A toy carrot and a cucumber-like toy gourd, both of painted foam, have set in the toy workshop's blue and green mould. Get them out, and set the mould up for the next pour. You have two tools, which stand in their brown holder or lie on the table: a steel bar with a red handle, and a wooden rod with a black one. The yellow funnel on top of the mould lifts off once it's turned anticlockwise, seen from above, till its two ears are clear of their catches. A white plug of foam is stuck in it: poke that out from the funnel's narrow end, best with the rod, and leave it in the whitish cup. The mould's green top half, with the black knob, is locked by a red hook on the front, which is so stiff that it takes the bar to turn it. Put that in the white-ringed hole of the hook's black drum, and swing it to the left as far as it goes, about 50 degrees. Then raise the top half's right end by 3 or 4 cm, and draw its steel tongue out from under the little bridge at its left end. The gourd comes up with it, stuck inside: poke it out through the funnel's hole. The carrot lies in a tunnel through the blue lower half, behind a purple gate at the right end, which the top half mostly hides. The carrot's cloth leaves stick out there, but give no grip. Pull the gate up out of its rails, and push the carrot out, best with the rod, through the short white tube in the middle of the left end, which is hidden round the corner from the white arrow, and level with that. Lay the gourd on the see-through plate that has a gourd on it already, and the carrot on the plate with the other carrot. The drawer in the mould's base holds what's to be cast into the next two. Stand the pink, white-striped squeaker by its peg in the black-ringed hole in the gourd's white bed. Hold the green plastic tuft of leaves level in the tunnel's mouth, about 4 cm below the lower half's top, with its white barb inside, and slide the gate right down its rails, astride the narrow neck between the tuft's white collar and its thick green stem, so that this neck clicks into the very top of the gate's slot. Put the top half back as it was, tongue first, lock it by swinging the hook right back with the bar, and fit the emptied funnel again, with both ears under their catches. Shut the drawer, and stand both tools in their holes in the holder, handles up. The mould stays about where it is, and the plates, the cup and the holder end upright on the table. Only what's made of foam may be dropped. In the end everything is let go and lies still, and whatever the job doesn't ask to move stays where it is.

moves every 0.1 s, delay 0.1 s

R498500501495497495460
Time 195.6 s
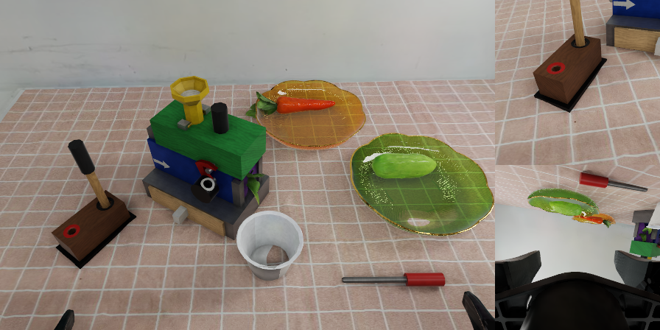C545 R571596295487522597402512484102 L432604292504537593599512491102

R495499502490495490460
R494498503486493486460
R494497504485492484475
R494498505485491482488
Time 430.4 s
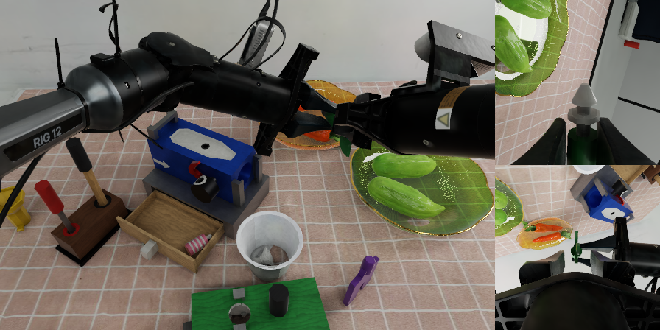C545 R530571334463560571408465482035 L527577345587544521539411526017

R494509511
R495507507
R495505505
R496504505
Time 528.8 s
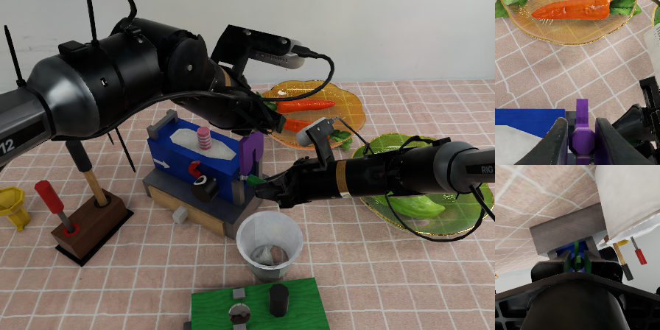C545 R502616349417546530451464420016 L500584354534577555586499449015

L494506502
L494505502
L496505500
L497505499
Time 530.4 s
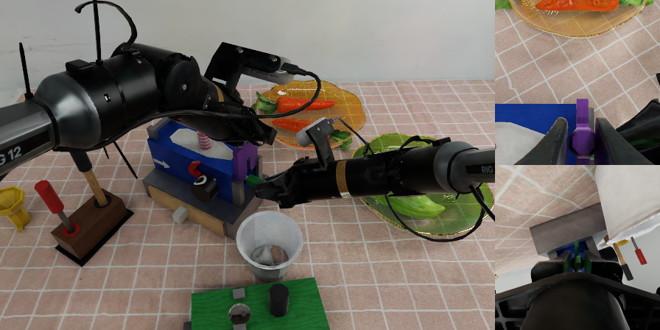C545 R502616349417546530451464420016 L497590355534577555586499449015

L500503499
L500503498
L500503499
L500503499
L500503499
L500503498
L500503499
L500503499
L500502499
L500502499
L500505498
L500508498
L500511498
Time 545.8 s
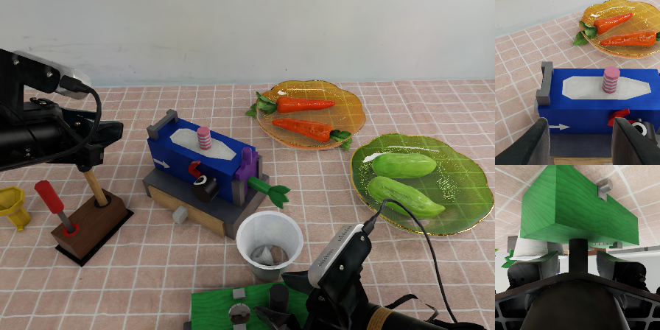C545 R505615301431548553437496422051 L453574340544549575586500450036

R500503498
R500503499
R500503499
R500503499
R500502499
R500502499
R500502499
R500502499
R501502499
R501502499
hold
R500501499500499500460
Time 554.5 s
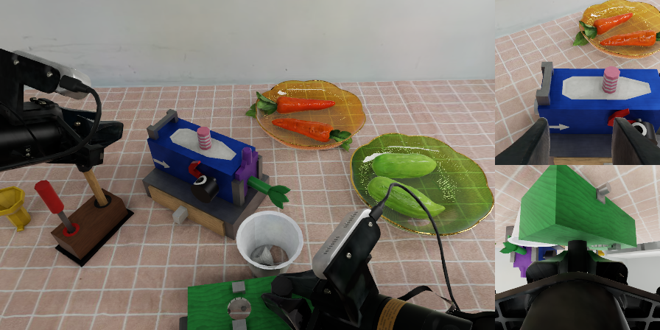C545 R505605299430550552438496421024 L453574340544549575586500450036

R499457496499499500490
R499456492495497496490
R500455488491495493490
R507462502491502488490
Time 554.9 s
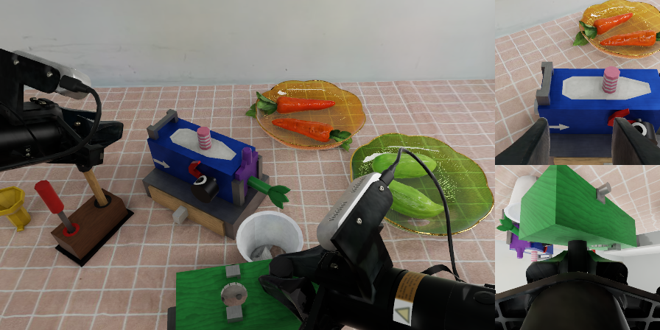C545 R504590296429552547441493419024 L453574340544549575586500450036

R514470518493510484490
R514479534496517485490
R510485542498520486490
R506494533499516491490
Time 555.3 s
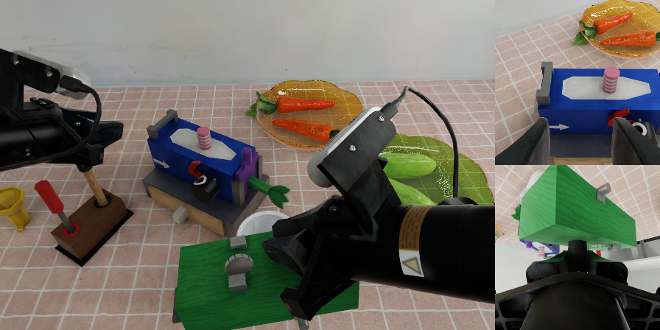C545 R506578301441564549434497425024 L453574340544549575586500450036

R504494534501516493490
R502492537503518494490
R502492532503515495490
R501488534505516496490
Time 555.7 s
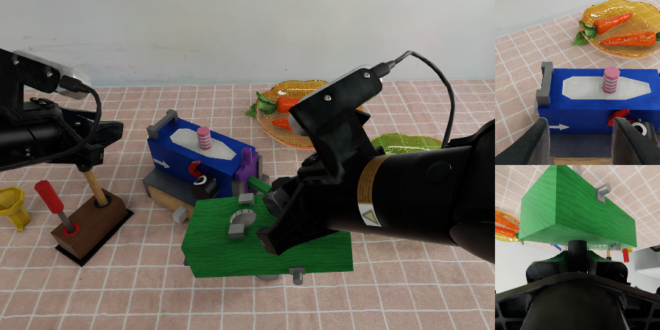C545 R507575312456568559422503438024 L453574340544549575586500450036

R501486537506517496490
R501488532505515497490
R500486534506515498490
R498483537507515498490
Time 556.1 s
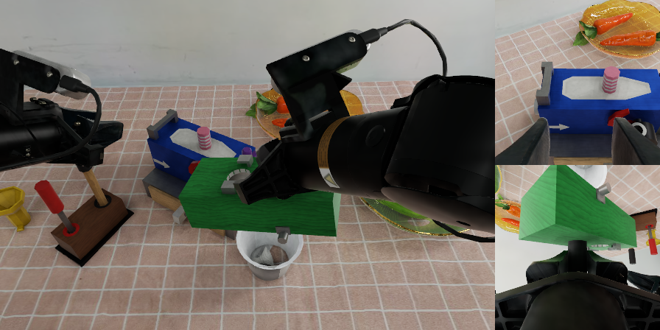C545 R505571322467566568413508451024 L453574340544549575586500450036

R498485532506513498490
R495485533506511499490
R493486536505511499490
R494489530505509499490
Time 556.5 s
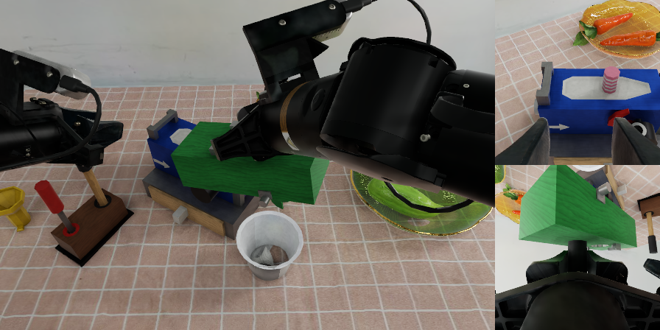C545 R502566332475562575408510461024 L453574340544549575586500450036

R493490533504509498490
R491491537504509498490
R493492532503507498490
R492495533503506498490
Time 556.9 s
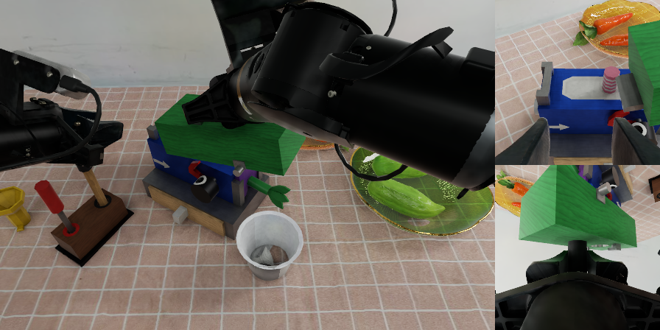C545 R495564341479559578406509468024 L453574340544549575586500450036

R491497536503506497490
R493498531502505497490
R495503528502505497490
R497505525501504498490
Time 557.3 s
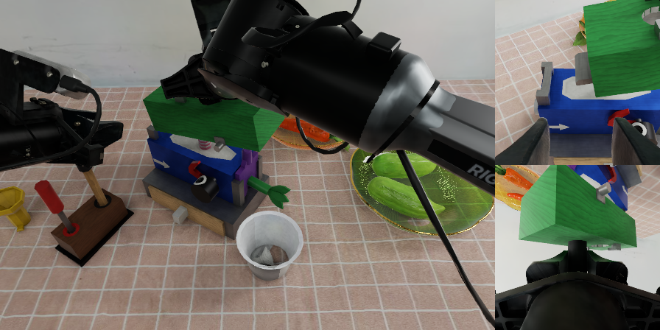C545 R490563351482558580405511471024 L453574340544549575586500450036

R498505524501504498490
R501503521501504498490
R504505515501503498490
R506506510501503498490
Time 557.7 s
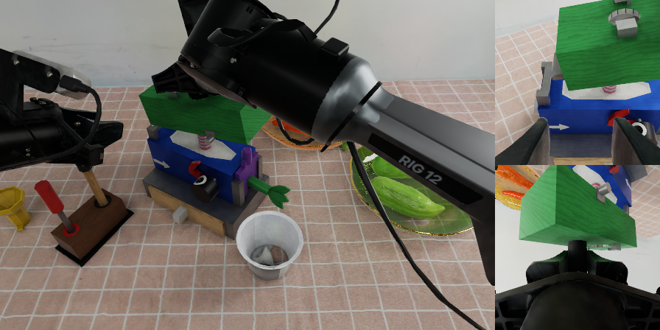C545 R486566357484558580404511473024 L453574340544549575586500450036

R506507507502503498490
R505504506502502499490
R505505506502502499490
R505504506502502499490
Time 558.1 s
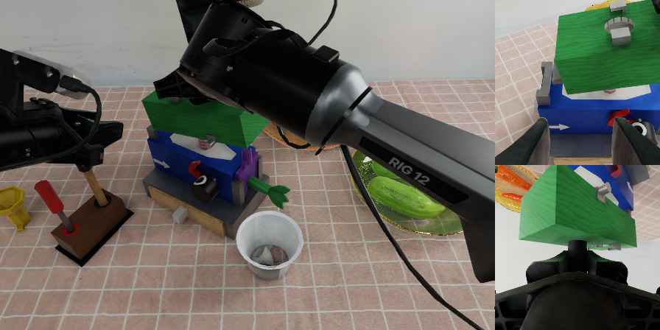C545 R486569358484559580404511473024 L453574340544549575586500450036

R506505506502502499490
R506505506502502499490
R507502506503502499490
R507498506503503499490
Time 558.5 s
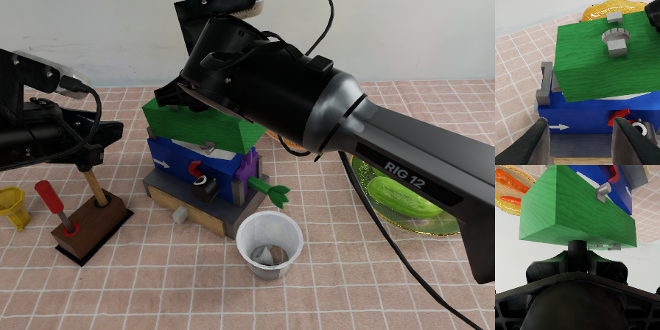C545 R486572358484559579404511473024 L453574340544549575586500450036

R508495506503503499490
R508493505503502499490
R507494505503502499490
R507494505503502499490
R507494505503502499490
R508494505503502499490
R508494505502502499490
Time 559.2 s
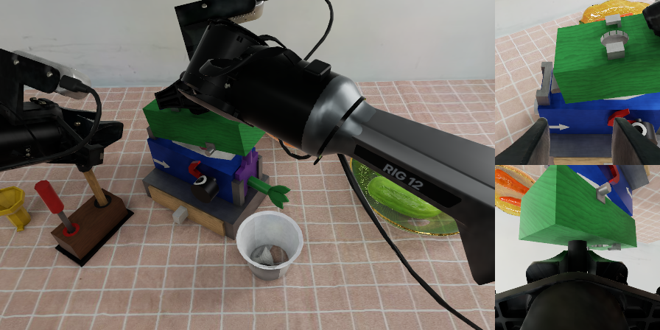C545 R486573358484559580404511473024 L453574340544549575586500450036

R507494504502502499490
R506494503
R506494503
R506494503
R506494503
R506494503
R506494503
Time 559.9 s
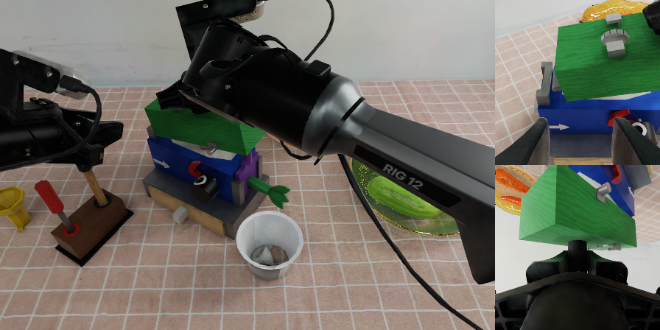C545 R486573359485558580404512473024 L453574340544549575586500450036

R505495502
R505495502
R505495502
R505495502
R505495502
R505495502
R504496502
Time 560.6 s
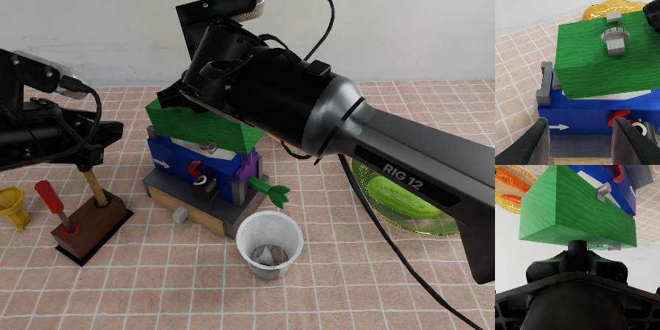C545 R486572359485558580404513473024 L453574340544549575586500450036

R504496502
R504496502
R504496501
R504496501
R504496501
R504496501
R504496501
R503497501
R503497501
R502498501
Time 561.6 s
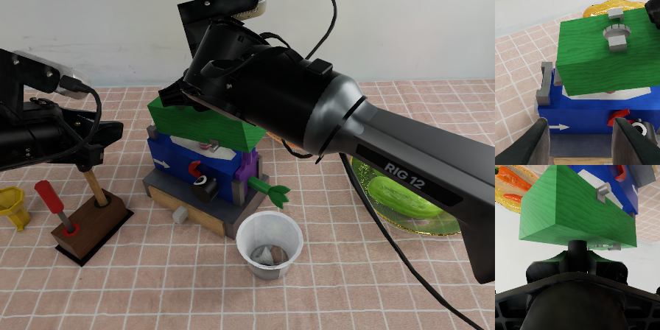C545 R487572359486557581404513474024 L453574340544549575586500450036

hold
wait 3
R500503500
R501507501
R501511501
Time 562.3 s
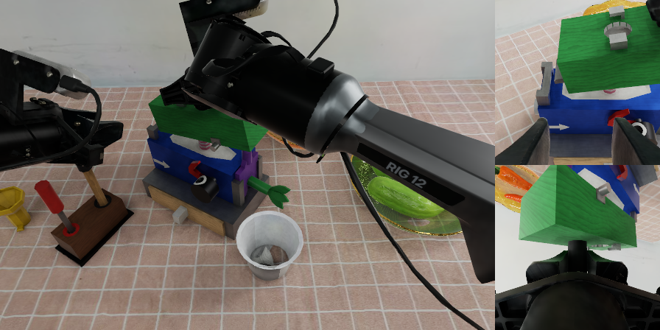C545 R488572360487557581404513475024 L453574340544549575586500450036

R500514501
R499515501
R498514501
R498510501
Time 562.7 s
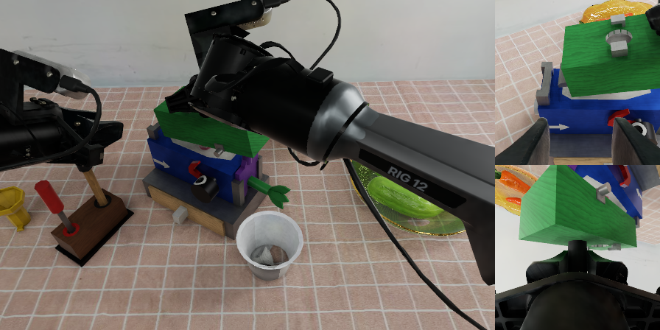C545 R489575360487557581404513476024 L453574340544549575586500450036

R497509501
R497509501
R496510501
R496512501
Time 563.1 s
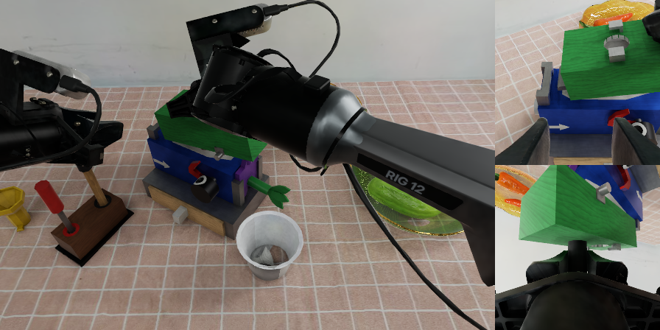C545 R489577360487557581404512476024 L453574340544549575586500450036

R497510501
R497510500
R497509500
R498509500
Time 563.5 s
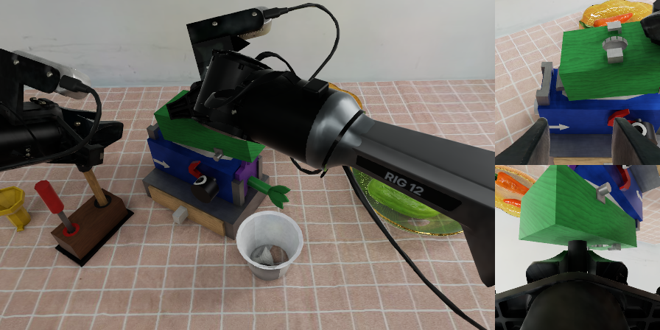C545 R488578360487556582404512476024 L453574340544549575586500450036

R497509500
R497509500
R498508500
R497508500
R497508500
R497508500
R497508500
R497508500
R498508500
R498507500
R499506500
R499505500
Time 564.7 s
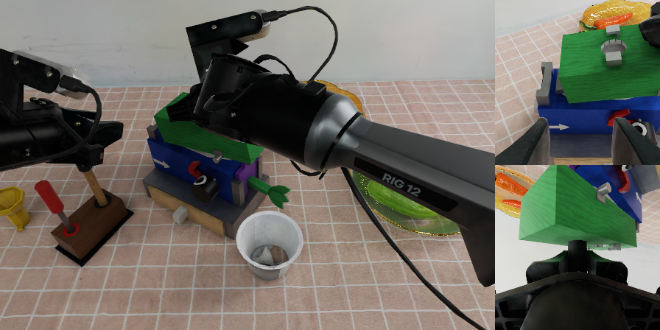C545 R488578360486557581404512475024 L453574340544549575586500450036

R499504500
R499504500
R499504500
R499504500
R499504500
R499504500
R499503500
hold
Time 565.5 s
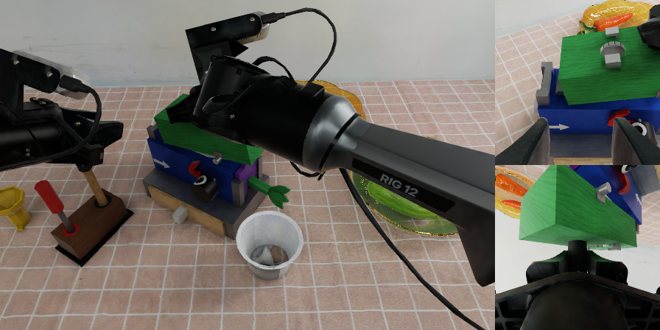C545 R488579361487557581404513475024 L453574340544549575586500450036

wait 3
R499501500
R497503501
R495503502
R494502503
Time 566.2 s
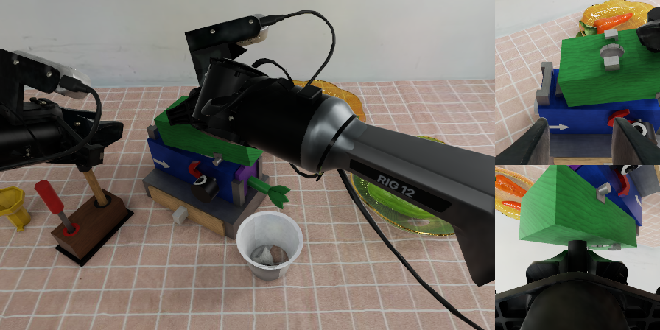C545 R488580361487557581404513475024 L453574340544549575586500450036

R492500504
R492499504
R494499502
R495499501
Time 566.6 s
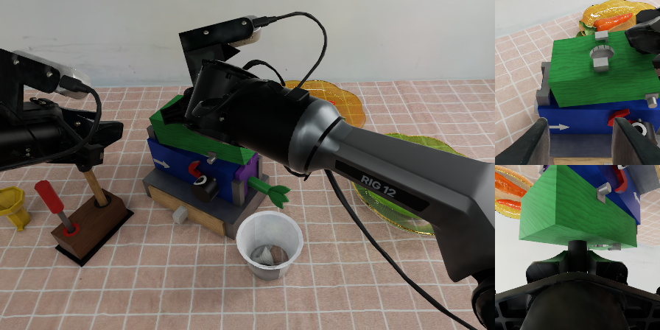C545 R485581363486556581404512475024 L453574340544549575586500450036

R495499502
R496499501
R498499500
R500499498
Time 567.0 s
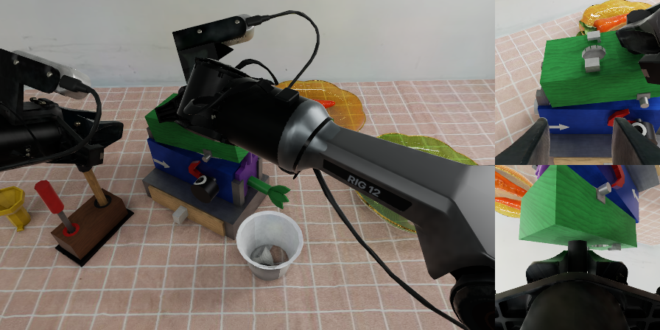C545 R483581364486556582404512475024 L453574340544549575586500450036

R500499498
R500499498
R500499498
R501499498
hold
R500499498
R500499498
R501499498
R501499498
R500499498
R500499498
R502502497500500501490
R504504497501500503490
R505507496502500505490
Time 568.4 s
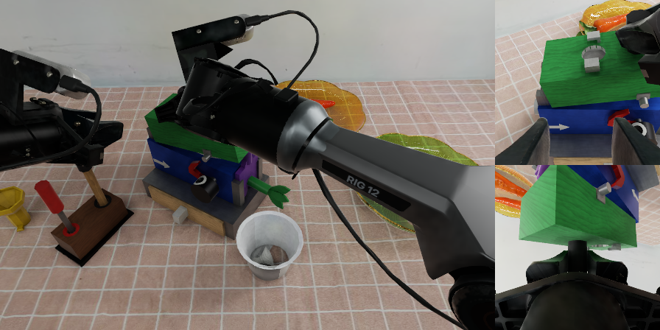C545 R483581363485556582404512475024 L453574340544549575586500450036

R506508496502500506490
R507509496502501506490
R506510496502501507490
R505509497503500505490
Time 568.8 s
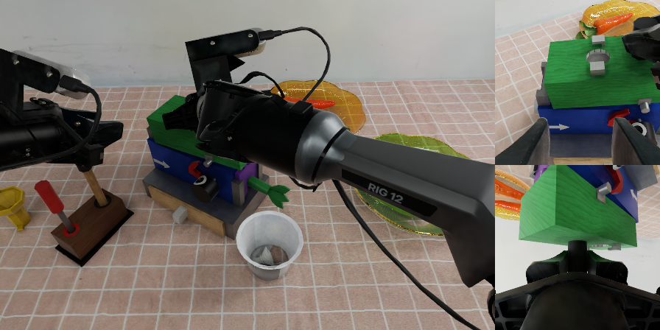C545 R485583362482552583403506475024 L453574340544549575586500450036

R505508497503500505490
R505508497502501505490
R505509497502501505490
R505507498501501503490
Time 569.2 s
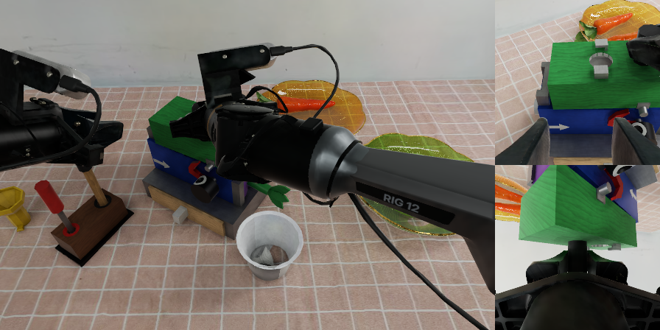C545 R486585362478548585403501475024 L453574340544549575586500450036

R504506498
R503505499
R503506498
R503507498
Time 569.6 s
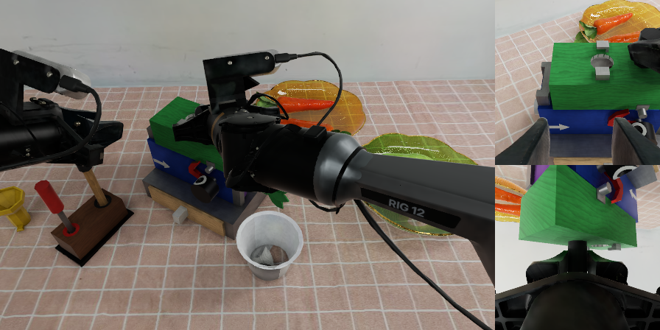C545 R487586362477546586403499475024 L453574340544549575586500450036

R503508499
R503509499
R503509499
R503509499
